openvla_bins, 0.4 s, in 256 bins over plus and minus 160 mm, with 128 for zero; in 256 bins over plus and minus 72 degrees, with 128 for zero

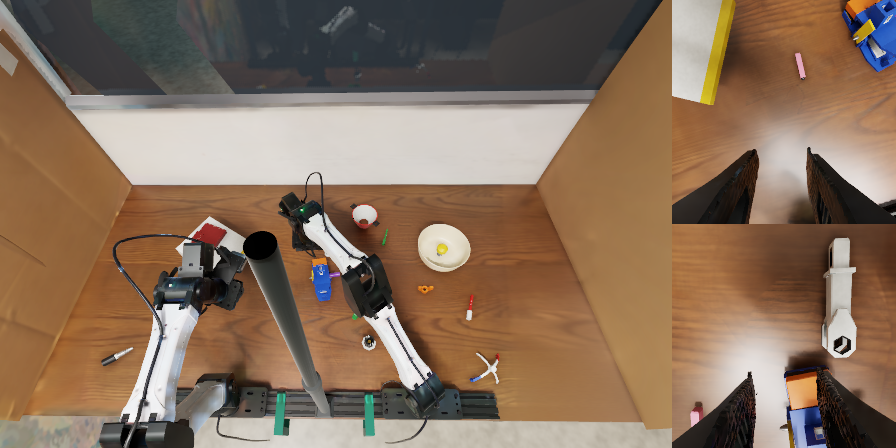R -79 69 1077, 1 36 93, 100 -3 0, 43. L -264 170 864, 15 17 97, 94 28 -20, 30. Camera 1017, -1 -55 -83

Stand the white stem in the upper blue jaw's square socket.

128 128 128 128 128 128 114 128 128 128 128 128 128 83
